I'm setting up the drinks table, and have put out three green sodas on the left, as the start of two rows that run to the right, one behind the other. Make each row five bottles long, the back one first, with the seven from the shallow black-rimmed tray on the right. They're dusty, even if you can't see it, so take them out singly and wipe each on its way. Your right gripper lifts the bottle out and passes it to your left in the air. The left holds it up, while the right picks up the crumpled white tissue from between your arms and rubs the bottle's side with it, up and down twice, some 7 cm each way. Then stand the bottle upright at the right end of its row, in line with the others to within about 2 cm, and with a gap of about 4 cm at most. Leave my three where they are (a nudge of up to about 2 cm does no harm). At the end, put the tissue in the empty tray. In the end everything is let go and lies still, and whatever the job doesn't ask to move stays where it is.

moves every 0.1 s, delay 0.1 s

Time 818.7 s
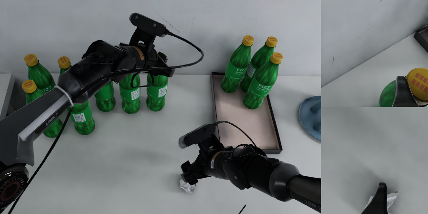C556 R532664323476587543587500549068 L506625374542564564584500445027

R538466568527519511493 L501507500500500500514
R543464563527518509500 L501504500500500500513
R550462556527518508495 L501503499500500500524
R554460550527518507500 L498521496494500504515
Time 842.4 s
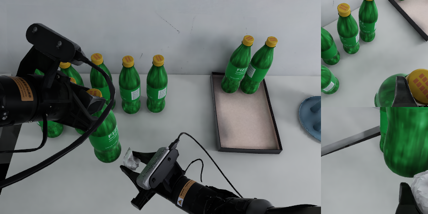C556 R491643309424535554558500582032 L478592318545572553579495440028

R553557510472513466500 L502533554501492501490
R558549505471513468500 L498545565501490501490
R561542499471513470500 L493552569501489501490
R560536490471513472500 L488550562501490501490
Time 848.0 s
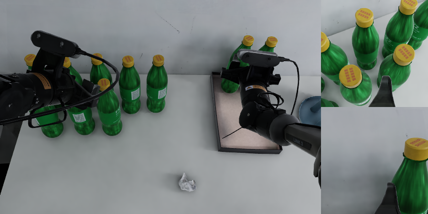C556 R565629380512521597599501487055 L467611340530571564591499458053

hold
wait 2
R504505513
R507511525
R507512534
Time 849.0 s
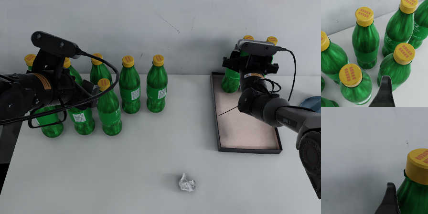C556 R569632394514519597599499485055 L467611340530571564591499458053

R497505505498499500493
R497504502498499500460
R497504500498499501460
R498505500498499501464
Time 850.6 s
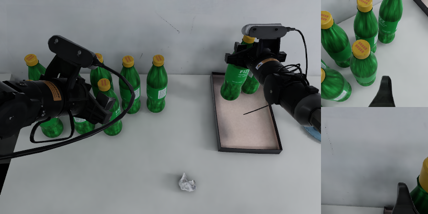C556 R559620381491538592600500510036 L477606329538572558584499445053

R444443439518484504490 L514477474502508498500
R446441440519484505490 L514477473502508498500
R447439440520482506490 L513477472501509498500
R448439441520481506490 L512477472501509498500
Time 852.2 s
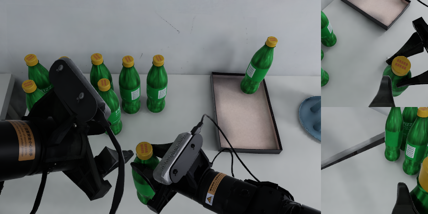C556 R496615300421537550554502584036 L490587296557571541559499419053

R495450501511500515490 L498492496
R496450502510500515490 L498492497
R496450502510500515490 L498492498
R496450502510500516490 L498493498
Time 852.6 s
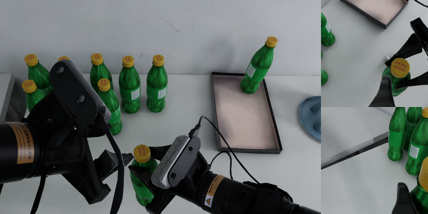C556 R496615299421537549553501585036 L490587295557571540558499419053

R496453503509500515490 L499494498
R497461503508501513490 L499496499
R498472502506501509490
R499485501504500505490
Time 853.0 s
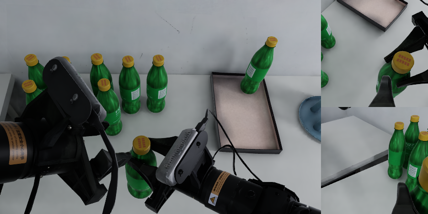C556 R495606300418525551553501585036 L490585294558570541558499419053

R500496501
hold
hold
hold
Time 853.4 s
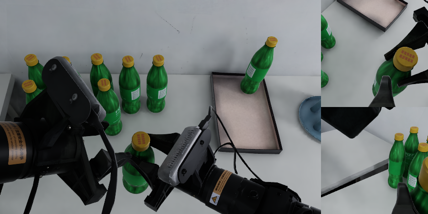C556 R494603300417522551553501585036 L490585294558570541558499419053

hold
hold
hold
hold
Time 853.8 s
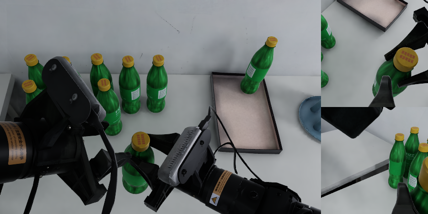C556 R494603300417521551552501585036 L490585294558570541558499419053

hold
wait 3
L509510506
L518519513499500501500
L525528518
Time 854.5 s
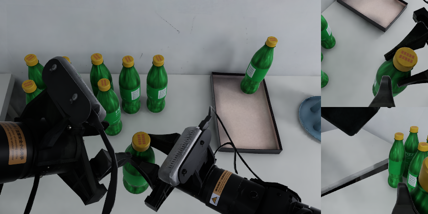C556 R494603300417522551553501585036 L491586295559570541558499419053

L529534521
L525530517
L519522513
L512514509
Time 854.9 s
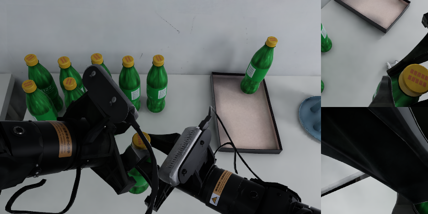C556 R494603300417522551553501585036 L497594300558571540558500418053

L508509506
L506508504499499500460
L504508503499499500460
L504507503499499500462
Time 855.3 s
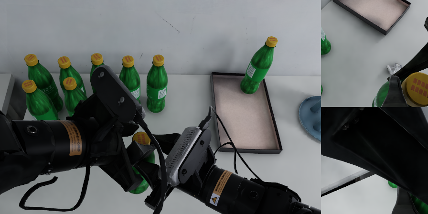C556 R494603300417522551553501585036 L499595301558571541558499418033

L504507503499500501473
L504507502499500500473
L503506502500500500473
R500510499498500496490 L505497503502500498490
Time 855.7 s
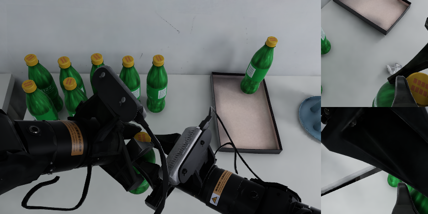C556 R495604300417522552553501585036 L499596301558571541558499419028

R500520498496500492490 L506488504504500495490
R502529497494500489535 L507480505505500492490
R503538495492499486535 L508472505507500490490
R503541494491499486535 L507469505508500489490
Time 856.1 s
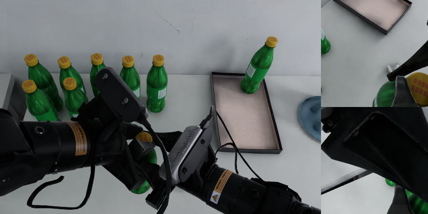C556 R495603301418522553554500584051 L500598302557571540559499419028

R504550492489499484515 L506460504510500487490
R520546480489498484500 L503457506510499486490
R535542467489496484500 L500457508510498487490
R541567479483502476500 L491459514509496488490
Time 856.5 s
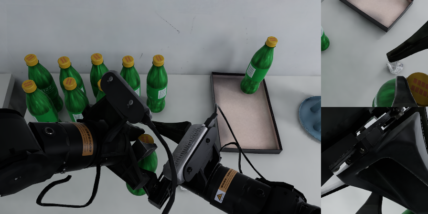C556 R498600300417520553554500584075 L500599302557572540559498419028

R538594498477508467500 L483461519507493490490
R535618514471513459500 L470463525506489491490
R537631520468515455500 L462464527505487492490
R544635517465515454500 L458464526505486492490
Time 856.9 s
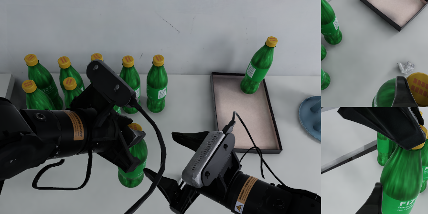C556 R507614302428543555561500579076 L492601311550574544569496428028

R551632510463515455500 L457463523505486493490
R558624497461514458500 L466461515507490492490
R562615487459513461500 L476460509508493492490
R556594478464510467500 L489458504510497491490
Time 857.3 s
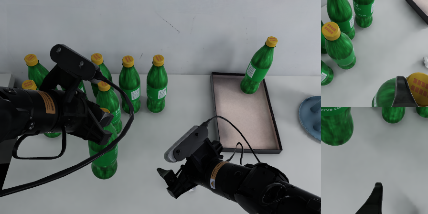C556 R516641310454574549572499569076 L479602317541578547579495439028

R549575472468507473500 L498457500511500490490
R538554469475504480500 L502457499512501490490
R531542470480502484500 L503457498512501490490
R527536469482501486500 L503457499512501491490
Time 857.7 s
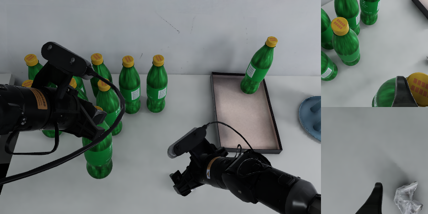C556 R523654311469587539577499564076 L477602318541578547580494441028

R526534469483501486500 L503458500512501491490
R526534469483500486500 L503463500511501492490
R526534469483500487500 L503474501508501494490
R524530471484500488500 L502487502504500497490
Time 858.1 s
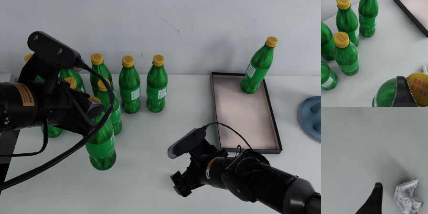C556 R524656310471588536577500564076 L477594317546572553580494440028

R520523476487500490500 L501496502
R514514483491500493500
R509508489495500495500
R505504494497500497500
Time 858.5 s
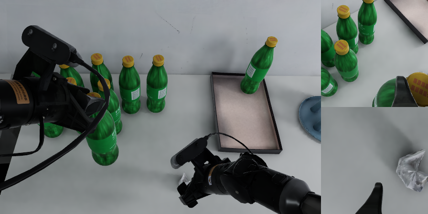C556 R529662305478594527577500563076 L478592317547570554579494439028

R503501497
hold
hold
hold
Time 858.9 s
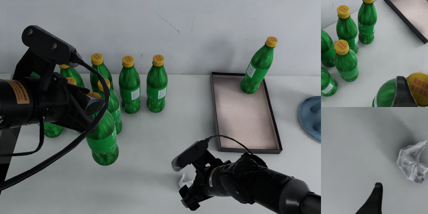C556 R530663303480595524577500563076 L478592317547570554579494439028

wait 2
R497508506501501501495
R495517511501502501495
R492529515501502501490
R491537517501501501492
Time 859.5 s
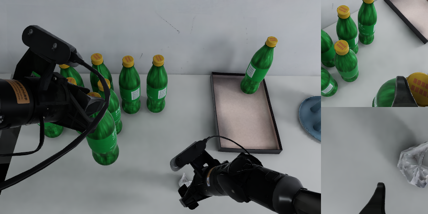C556 R529666305480595524578500563070 L478592317547570554579494439028

R493531514502501501495
R494523510
R496512506
R497506504
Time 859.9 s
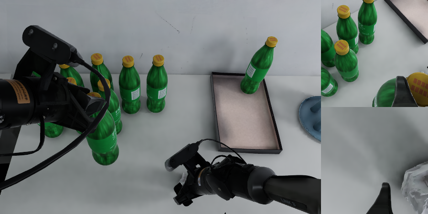C556 R527676308481595524579500562064 L478592317547570554579494439028

R498502503501499501495
R499501502501499501495
R499500502501499501490
R499500502501500501490
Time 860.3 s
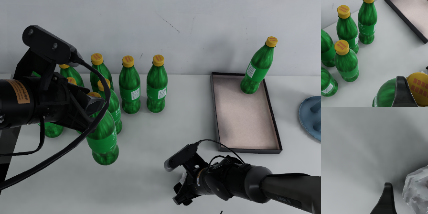C556 R527677308481595524578500562058 L478592317547570554579494439028

R500500502501500501490
R500500501501501501490
R500500500500500500490
R500500500500500500490
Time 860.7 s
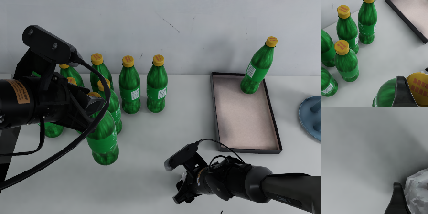C556 R527677309480595525578500562043 L478592317547570554579494439028

R500500500500500500490
R500500500500500500490
R500500500500500500490
R500500500500500500495
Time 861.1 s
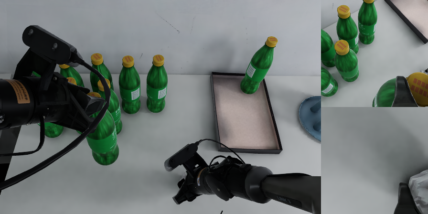C556 R527677309480595525578500562034 L478592317547570554579494439028

R500500500500500500490
R500500500500500500495
R500500500500500500495
R499486500500500500495
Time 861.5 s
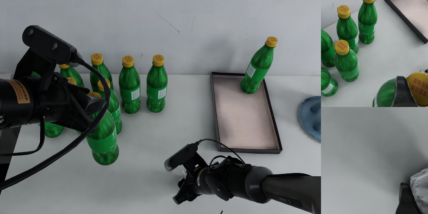C556 R527677309480595525578500562033 L478592317547570554579494439028

R497472500500500500505
R475465505511495510500
R452464510523490521500
R437458507531486530500
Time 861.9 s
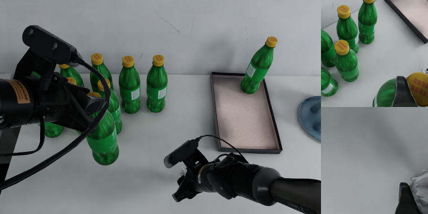C556 R523671309475592530577500564033 L478592317547570554579494439028

R433451503534485535500
R438439492534485537500
R444430483533485539500
R453435485528487534500
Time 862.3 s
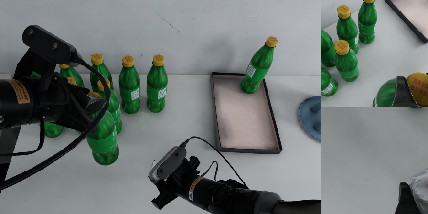C556 R503658309439562550565501576033 L478592317547570554579494439028

R460443491523490529500
R464462503516494520500
R466479510510497514500
R471488511507498509500
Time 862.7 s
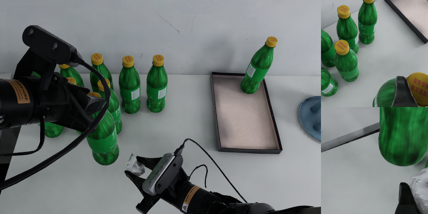C556 R490643308421529554557501582033 L478592317547570554579494439028

R478490509505498507500
R487492505504499504500
R491492501503499503500
R494493499502499502500
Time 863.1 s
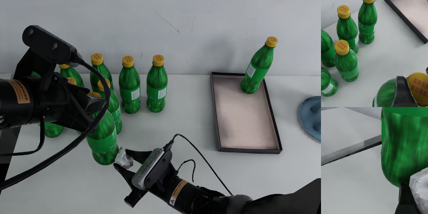C556 R485642311420523555557501582033 L478592317547570554579494439028

R495493499502499502500
R495493499502499502500
R495493499502499502500
R496494500
R497495500
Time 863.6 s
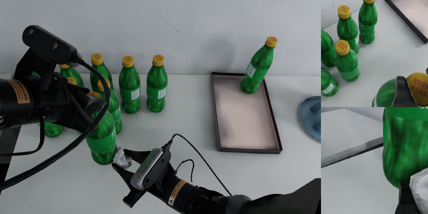C556 R484641311419521555556501583033 L478592318547570554579494439028

R498497500
R499498500
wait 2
R500493501
R500486501
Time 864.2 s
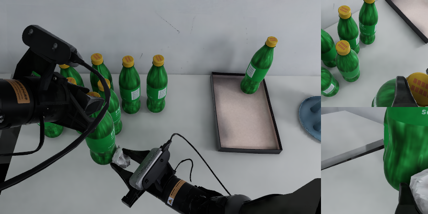C556 R483641311419520554556500583033 L477592318546570555579495439028

R500472500
R501462499
R502456499
R503455499
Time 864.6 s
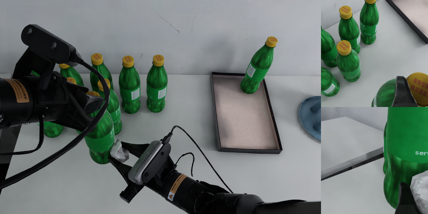C556 R483631311418519555556500583033 L477592318546570555580495440028

R503464499
R503473499
R502493499
R501508500
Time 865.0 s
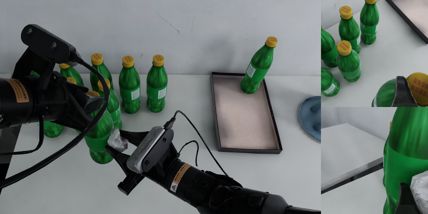C556 R483619311418519554555500583033 L477592318546570555580495440028

R501527500
R500543500
R501555500
R501558499
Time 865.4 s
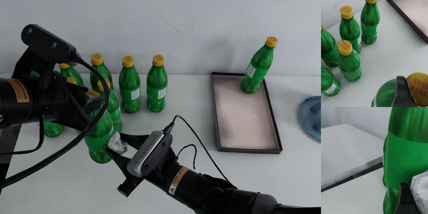C556 R483628312418518555556500583033 L477592318546570555580495440028

R502546499
R502534499
R502513498
R503498498
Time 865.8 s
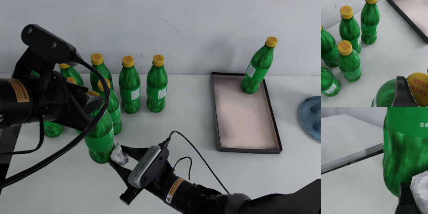C556 R483639312418518555556500583033 L477592318546570555580495440028

R504480498
R504464498
R503455498
R502452499
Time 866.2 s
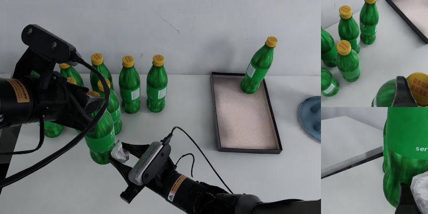C556 R483632311418519555556500583033 L477592318546570555580494440028

R502462499
R502471499
R502491499
R501506500
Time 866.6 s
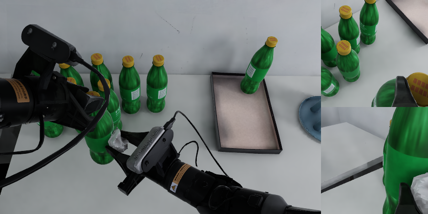C556 R483620311418520555556500583033 L477592318546570555580494440028

R500524500
R500539500
R501551499
R501555499
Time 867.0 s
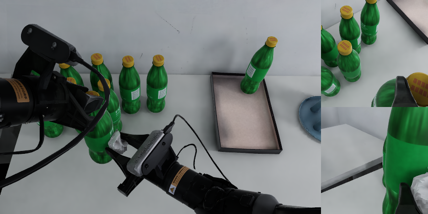C556 R483627312418518555556500583033 L477592318546570555580495440028

R502545499
R502534499
R502520498
R502511498
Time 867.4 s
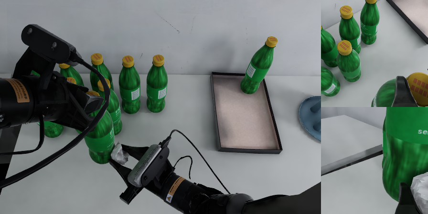C556 R483638312419518555556500583033 L477592318546570555580495440028

R502508498
R503507498
R503508498
R503508498
R502506498
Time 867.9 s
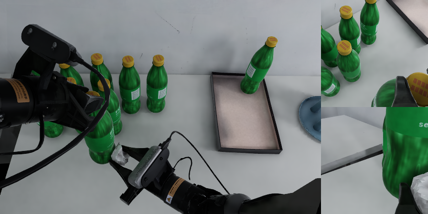C556 R483639312419518555556500583033 L477592318546570555580495440028

R501504498
R500503498
R500502499
R500502499
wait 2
R511504493496500494500
R523506486493500489500
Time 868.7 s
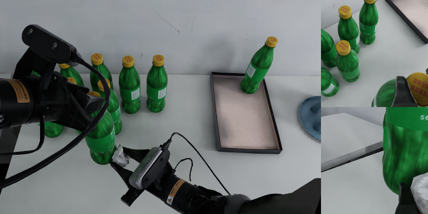C556 R484640311419520555556500583033 L477592318546570555580494440028

R535524493486504480500 L504504507
R542540504480507473500 L508507513
R550551512475511468500 L519517529
R555553514473514467500 L529526543
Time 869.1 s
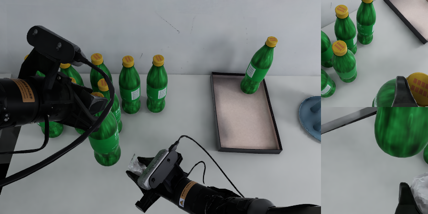C556 R495650309429547552559501581033 L480593319547570553579493440028

R559544508473514468500 L535533551503500500490
R563537502472515470500 L537537554503500500490
R561530494473514473500 L529535553504499500490
R558525489474514476500 L522533552503498500490
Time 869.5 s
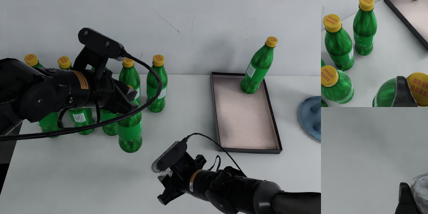C556 R517667310465587536573500569033 L493609336547571553580492440028

R538524492483509485500 L511524547503497500490
R520526497491505493500 L501515543504496500490
R506521501497502498500 L495505534505496500490
R502515502 L492499526505497500490
